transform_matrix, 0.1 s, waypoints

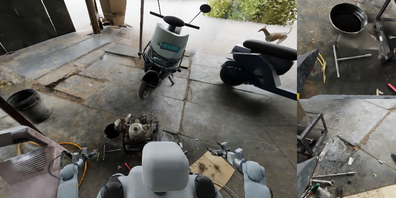R 297 -457 525, 76 29 -58, 36 -93 1, 101. L 347 537 343, 77 -14 -63, -5 -99 16, 101. Camera -104 64 1456, 70 -2 -71, -2 -100 1
right matrix: 0.539 0.363 0.760 0.297 0.216 -0.932 0.292 -0.457 0.814 0.007 -0.581 0.525; gripper: 0.101
left matrix: 0.642 -0.046 0.765 0.347 0.092 -0.986 -0.136 0.537 0.761 0.158 -0.629 0.343; gripper: 0.101

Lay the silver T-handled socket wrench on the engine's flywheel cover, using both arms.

left matrix: 0.748 0.108 0.655 0.368 0.170 -0.985 -0.032 0.544 0.641 0.135 -0.755 0.180
